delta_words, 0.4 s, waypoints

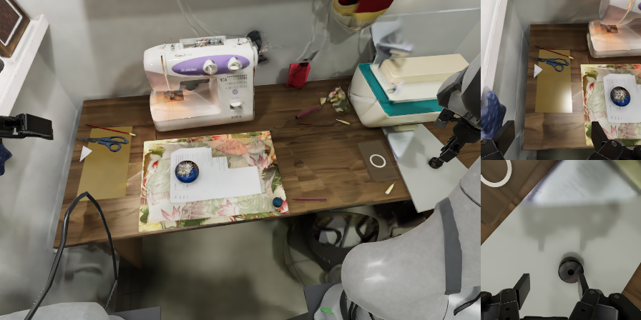R 692 740 512, 2 100 -2, 66 0 75, 61. L -392 425 323, -4 88 48, 99 -1 11, 88. Camera 817, 3 84 55, 100 -3 0

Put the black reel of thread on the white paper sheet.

R right 20 down 7 away 10 tipaway 1 ccw 2 tipleft 1 close 1 L open 1
